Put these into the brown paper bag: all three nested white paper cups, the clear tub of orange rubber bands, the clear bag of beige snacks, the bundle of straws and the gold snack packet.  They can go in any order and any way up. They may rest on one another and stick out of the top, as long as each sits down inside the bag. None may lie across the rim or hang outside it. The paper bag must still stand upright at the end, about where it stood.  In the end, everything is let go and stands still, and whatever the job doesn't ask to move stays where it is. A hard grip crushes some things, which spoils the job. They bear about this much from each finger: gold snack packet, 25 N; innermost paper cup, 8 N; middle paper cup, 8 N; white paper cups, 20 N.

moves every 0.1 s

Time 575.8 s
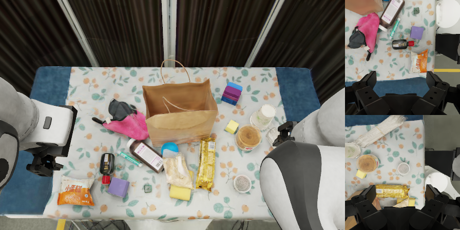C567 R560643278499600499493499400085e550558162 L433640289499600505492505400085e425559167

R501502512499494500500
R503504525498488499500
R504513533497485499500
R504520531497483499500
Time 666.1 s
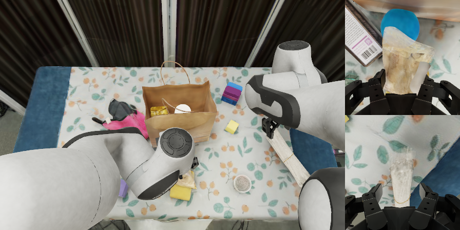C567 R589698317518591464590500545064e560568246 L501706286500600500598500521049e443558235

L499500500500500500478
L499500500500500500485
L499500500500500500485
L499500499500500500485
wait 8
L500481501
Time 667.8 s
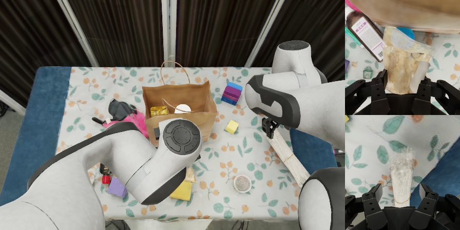C567 R589698317518591464590500545064e560568246 L499684289494600508598504521045e440552213

L495446518511499509490
L495446519513499511490
L494446519512499510490
L493446520512498510490
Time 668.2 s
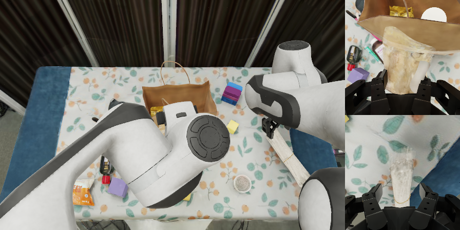C567 R589698317518591464590500545064e560568246 L497661297481595526596513524045e439551199

L493446520512498510490
L494445520513499511490
L494445520513499510490
L494455517511499508490
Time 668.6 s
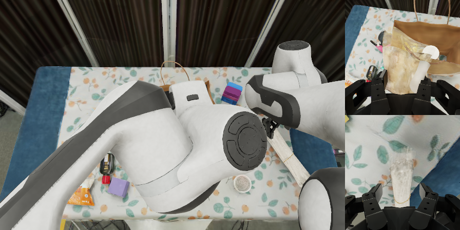C567 R589698317518591464590500545064e560568246 L495638304468585542594521528045e439552191

L495466513508499507490
L498484507504499504490
L500494504
hold
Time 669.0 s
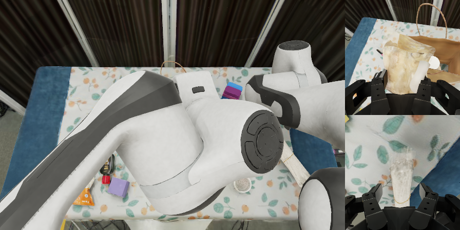C567 R589698317518591464590500545064e560568246 L494632306464582546593524529045e439553190

hold
L500499502
L500498502
L500499501
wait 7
L497499515
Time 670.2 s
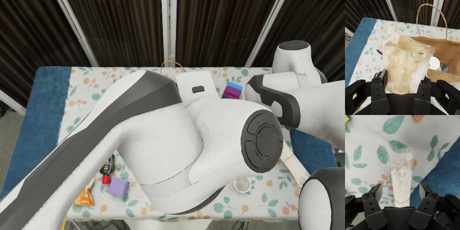C567 R589698317518591464590500545064e560568246 L494632307464581546592524530045e440552191

L495499530500501501490
L496500526
L497501524
L496498525500501502490
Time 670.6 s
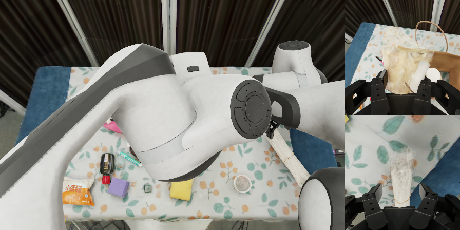C567 R589698317518591464590500545064e560568246 L492631318464581547592525529045e441552199

L494498533
L495510531
L497515524499501501490
L500524511
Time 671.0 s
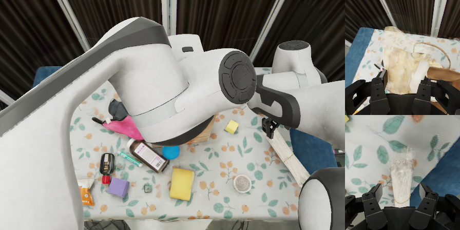C567 R589698317518591464590500545064e560568246 L490636330463581546592527528045e441552211

L501528503
L501532498499499501490
L500534498
L500533500496499501490
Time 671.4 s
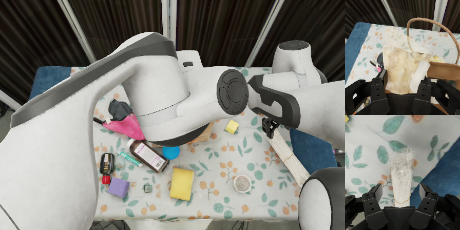C567 R589698317518591464590500545064e560568246 L490649329462581544592528528045e441553219

L499528499495499501490
L499519499496498501490
L500515499497499501490
L501511499
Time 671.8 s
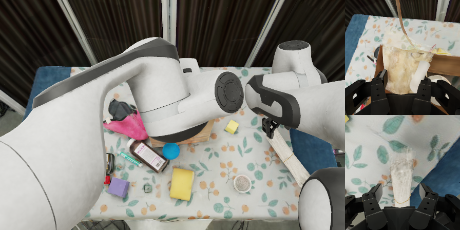C567 R589698317518591464590500545064e560568246 L489658329460583538591531528045e440554226

L500510500498499501490
L500508500
L500509499498499501490
L500508499498499500490
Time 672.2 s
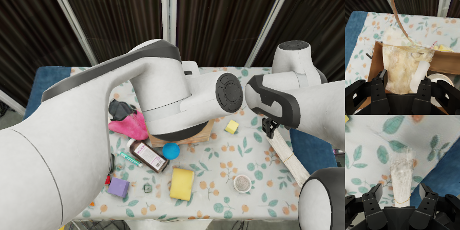C567 R589698317518591464590500545064e560568246 L489661329459584536590532528045e440555229

L500507500
L500508500498499500490
L500507499498500501490
L500503500
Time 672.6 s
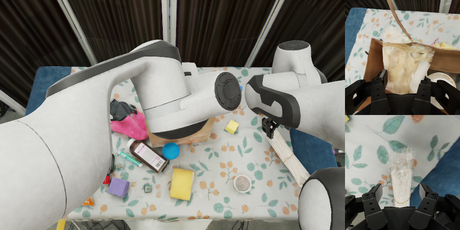C567 R589698317518591464590500545064e560568246 L489664328459584534590533528045e440556231

hold
hold
hold
hold
hold
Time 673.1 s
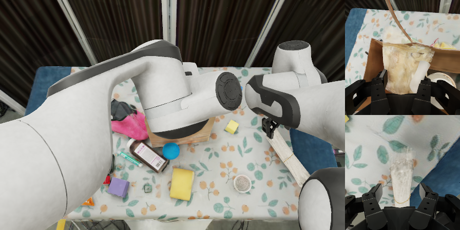C567 R589698317518591464590500545064e560568246 L489664328458584534590533528045e440556231

hold
L500501499500500500516
L500501499500500500516
L500501500500500500516
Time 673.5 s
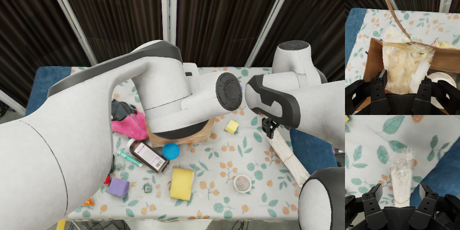C567 R589698317518591464590500545064e560568246 L489664328458584534590534528051e440556231

L500500500500499500514
L500500500500500500505
hold
hold
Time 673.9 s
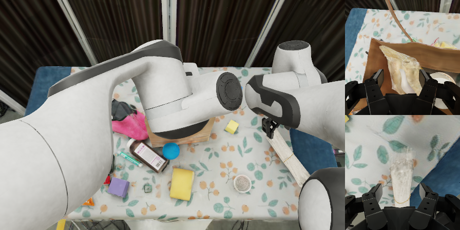C567 R589698317518591464590500545064e560568246 L489664328458584534590534528061e440556231

hold
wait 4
L504485499
L508471498
L509456494498500497500
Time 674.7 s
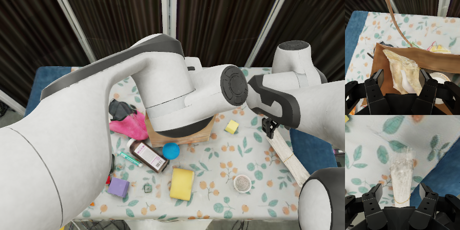C567 R589698317518591464590500545064e560568246 L491656328459585534590533528061e441555227

L507455490496500494500
L498464489494500490500
L493474487493501487500
L492481487492502485500
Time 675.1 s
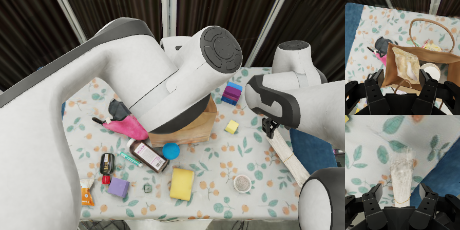C567 R589698317518591464590500545064e560568246 L491641324473593527595520525061e440552213

L492481486493502485500
L495484489494501488500
L496488491496501491500
L499496495497501496500
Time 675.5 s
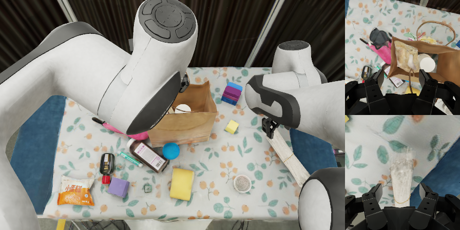C567 R589698317518591464590500545064e560568246 L488635320488597520597507522061e439551204

L501499498
L502501499
L502501500
hold
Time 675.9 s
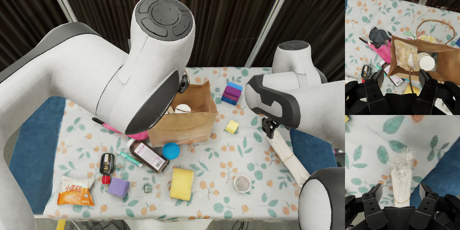C567 R589698317518591464590500545064e560568246 L488635320489597520597507522061e439551203

hold
R500513499 L487500495499501499524
R500527498500498500500 L473499489497502499524
R501528498 L471498488497502498521
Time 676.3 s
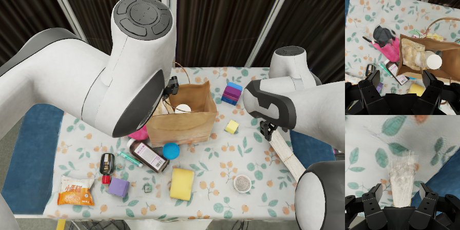C567 R589705317518591463589500546064e561570248 L481635318490598518598507520078e438551199

R501520499 L475498488497502498512
R501511501 L474500487497502498500
R500515501 L466500486496502498500
R500514501 L479498490
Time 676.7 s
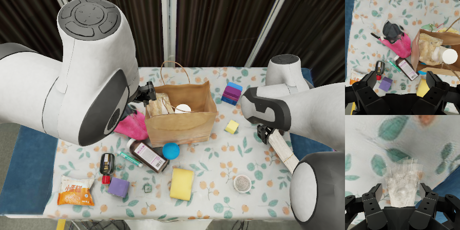C567 R589711316518591463589501546064e561573251 L469634313492599514598505517085e436552192

R501505501500500500460 L482499491498502499500
R501497501500500500460 L477500489497502498500
R501497500500500500460 L465499485496502498500
R500499499500500500469 L478498490498502498500
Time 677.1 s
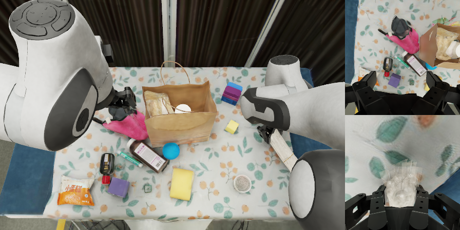C567 R590711317519591463589500546037e561574252 L458634309494599510599504515085e435553187

R500500499500500500478 L483499491498501499500
R500500499500500500487 L476500489497502498500
R500500500500500500489 L464498486496502498500
R500500500500500500489 L478498490
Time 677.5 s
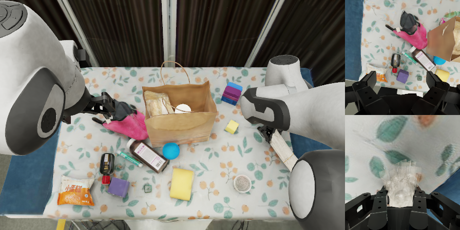C567 R590711317519591463589500546031e561574252 L447633305497600506599503513085e434553183

R500500500500500500489 L483499491498502499500
L480500490498502499500
L473499489497502498500
L480498491
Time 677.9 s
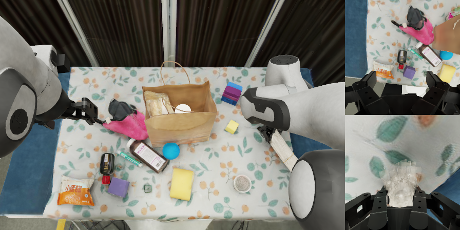C567 R590711317519591463589500546031e561574252 L438633301499600503599501510085e433554180

L489499495
L489500495499501500500
L489500495
L491500496499501499500
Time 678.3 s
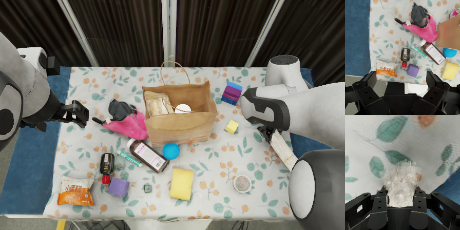C567 R590711317519591463589500546031e561574252 L434633300499600502600501509085e432554179

L493499496
L494499496
L493499496499500500500
L493500496
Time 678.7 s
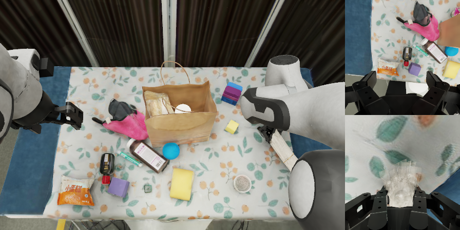C567 R590711317519591463589500546031e561574252 L431633299500600501600500509085e432555179

L495500497499501500500
L498500499
hold
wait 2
R499481500501500500490
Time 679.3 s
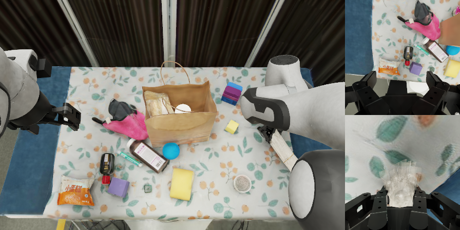C567 R590711317519591464589500546031e561573251 L430633298500600500600500508085e432555179

R498463501502501500490
R492447501507504500490
R485448501512506500490
R480459501516507500490
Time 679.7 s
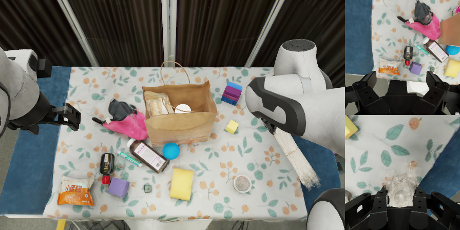C567 R586691319517595475592494540031e559563238 L430633298500600500600500508085e432555179

R479464502517508500490
R481466503517508500490
R481464503517508499490
R480463503517508499490
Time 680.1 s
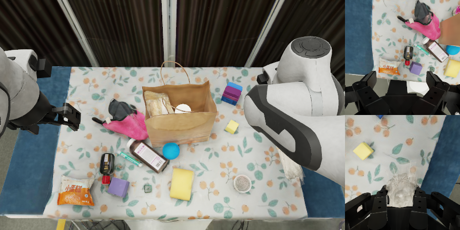C567 R577675322516599498596485525031e556555220 L430633298500600500600500508085e432555179

R480463503517508499490
R482464504517508499490
R482464504517508499490
R481464503517508499490
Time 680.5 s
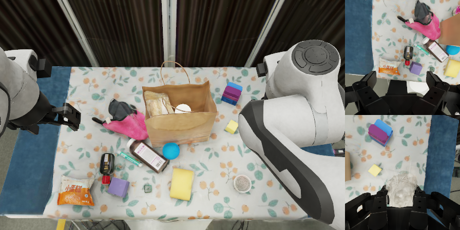C567 R569659324517596522598481508031e553551204 L430633298500600500600500508085e432555179

R481464503517508499490
R482464503517508499490
R482464504517509499490
R483463504517509499490
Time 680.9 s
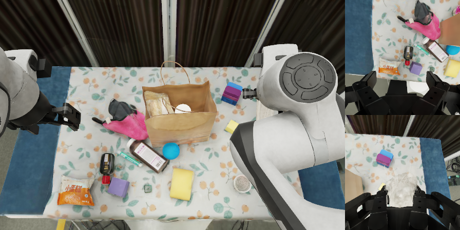C567 R560643327522588543598481491031e550551190 L430633298500600500600500508085e432555179

R483463504517508498490
R483464504518508498490
R482464504518509499490
R482464504517509499490
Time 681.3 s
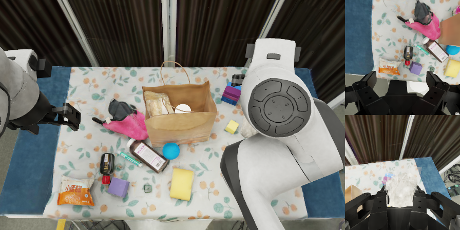C567 R552627329529574561595485474031e543553180 L430633298500600500600500508085e432555179

R483463505517509498490
R483462505518509498490
R483463505518509498490
R483463505517509499490
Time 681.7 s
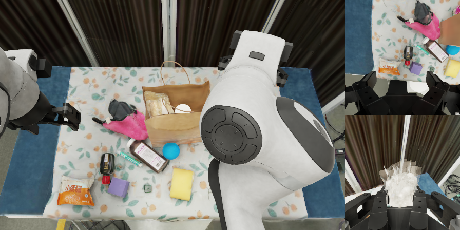C567 R544610331538556574591493459031e532556174 L430633298500600500600500508085e432555179

R483462506517509499490
R486469505514507498490
R490477503511506498490
R496491502505503499490e493503499
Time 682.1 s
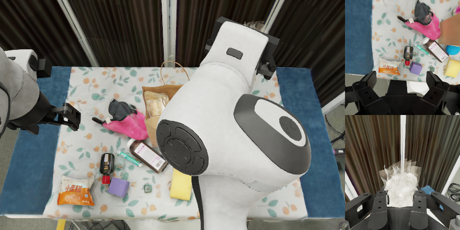C567 R538598333545542579587500450031e521560172 L430633298500600500600500508085e432555179

R501497501e501499501
R502502500
hold
hold
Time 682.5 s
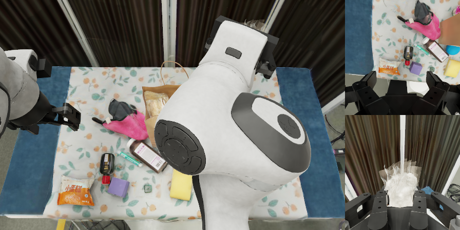C567 R539598333546541579587500450031e522560172 L430633298500600500600500508085e432555179

hold
hold
hold
hold
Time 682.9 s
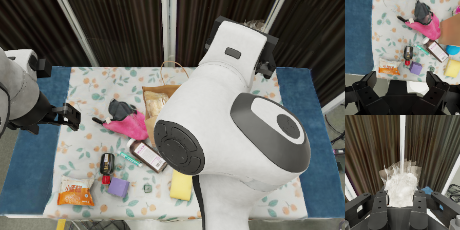C567 R539598333546541579586500450031e522560171 L430633298500600500600500508085e432555179

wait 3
R486499498
R471499497
R470499496
R473499496
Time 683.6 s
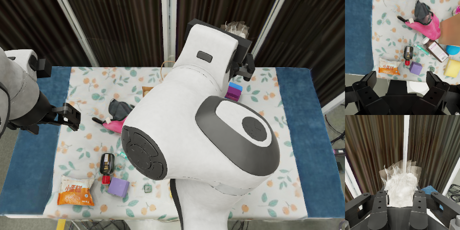C567 R529598332546540579586500450031e521561170 L430633298500600500600500508085e432555179

R472500497
R463500497
R477500498
R490513499
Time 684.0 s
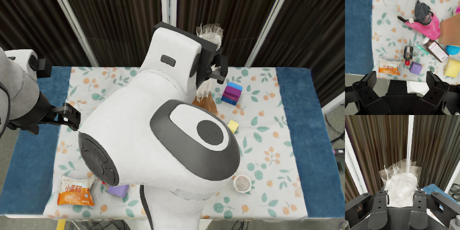C567 R518598331547540579586500449031e520562170 L430633298500600500600500508085e432555179

R494527499
R494536498
R501533498
R508532498
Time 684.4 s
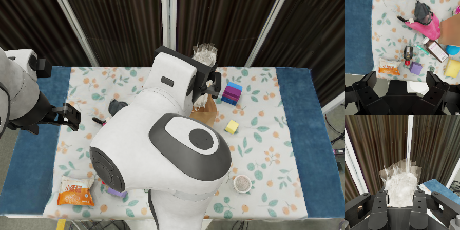C567 R517612330546541578586500449031e516563171 L430633298500600500600500508085e432555179

R507534497
R503520498
R501520500
R500526501
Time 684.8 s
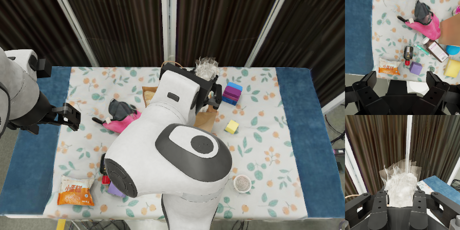C567 R519623329546541579586500449031e512565173 L430633298499600500600500508085e432555179

R501535499501500499490
R501533499
R498527500
R499526501
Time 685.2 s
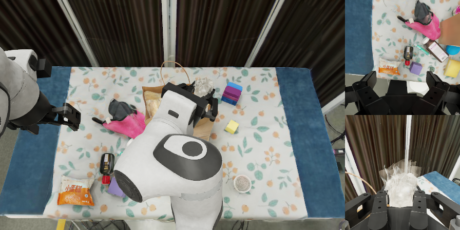C567 R519637328547540579586499449031e503570175 L430633298499600500600500508085e432555179

R500519502
R499513501
R498510500
R498509500
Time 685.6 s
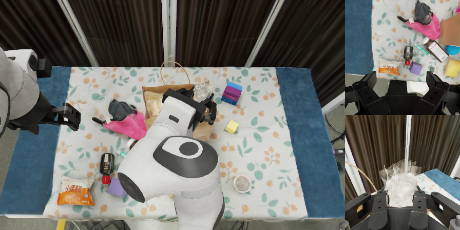C567 R519642329547540579586499449031e499573178 L430633298499600500600500508085e432555179

R499509500
R500508500
R499507500
R499507501
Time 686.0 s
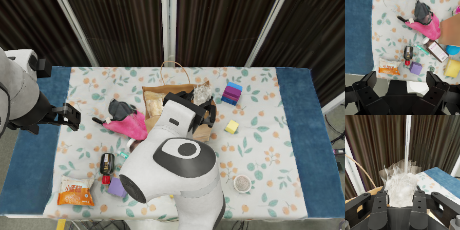C567 R519646328547540579586499449031e497575178 L430633298499600500600500508085e432555179

R499506501
R499504501
R498501500
hold
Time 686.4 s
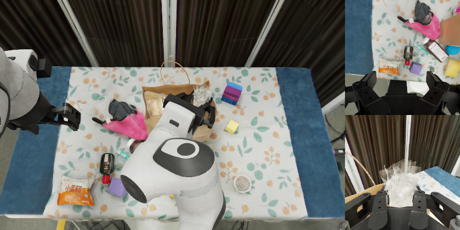C567 R519648329547540579586499449031e496576179 L430633298499600500600500508085e432555179

hold
hold
R499499500500499501523
R499499500500500501523
R501500500500500500523
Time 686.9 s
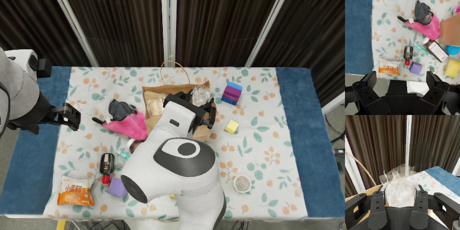C567 R519647329546540579586500449045e496576179 L430633298499600500600500508085e432555179

R500501500500500500514
R499501500499500500505
hold
hold
